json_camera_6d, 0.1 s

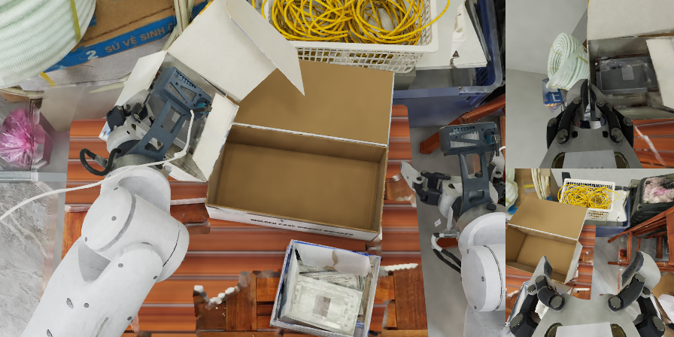R 288 -13 944, -8 -58 81, 100 -8 4, 126. L -159 -91 876, -11 -68 72, 67 48 56, 2. Camera 1111, 0 -32 -95
{"right": {"position": [0.288, -0.013, 0.944], "rotation": [-0.043, -0.808, -0.587, 0.996, -0.081, 0.039], "gripper": 0.126}, "left": {"position": [-0.159, -0.091, 0.876], "rotation": [0.730, -0.550, -0.405, 0.674, 0.484, 0.558], "gripper": 0.002}}

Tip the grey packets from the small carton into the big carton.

{"right": {"position": [0.288, -0.013, 0.944], "rotation": [-0.043, -0.808, -0.587, 0.996, -0.081, 0.039], "gripper": 0.126}, "left": {"position": [-0.110, -0.111, 0.860], "rotation": [0.808, -0.482, -0.339, 0.566, 0.473, 0.676], "gripper": 0.000}}
